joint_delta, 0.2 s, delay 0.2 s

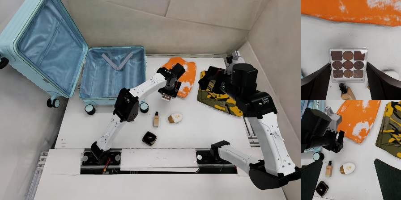R joints 18 54 80 -53 5 22, 252 -227 341, 87 19 -46, 5 -95 -30, 95. L joints -48 138 131 -62 -9 -20, 363 -67 75, 35 -15 -92, -43 -90 -2, 62. Camera -195 40 927, 52 0 -85, -1 -100 -1

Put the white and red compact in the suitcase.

L500486493506503499487
